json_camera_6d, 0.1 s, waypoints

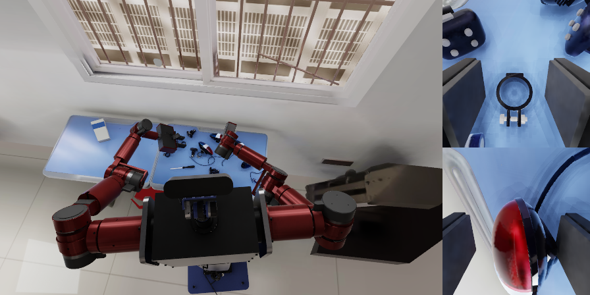R 18 -52 1421, -11 2 99, -33 94 -5, 54. L -219 -30 1424, 72 17 67, 23 86 -46, 41. Camera 1267, -1 -47 -88
{"right": {"position": [0.018, -0.052, 1.421], "rotation": [0.937, 0.335, 0.102, -0.331, 0.942, -0.053], "gripper": 0.054}, "left": {"position": [-0.219, -0.030, 1.424], "rotation": [0.657, -0.483, -0.578, 0.226, 0.858, -0.461], "gripper": 0.041}}

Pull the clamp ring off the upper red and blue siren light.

{"right": {"position": [0.019, -0.052, 1.413], "rotation": [0.937, 0.334, 0.104, -0.330, 0.943, -0.054], "gripper": 0.054}, "left": {"position": [-0.220, -0.034, 1.416], "rotation": [0.648, -0.492, -0.581, 0.233, 0.855, -0.463], "gripper": 0.040}}
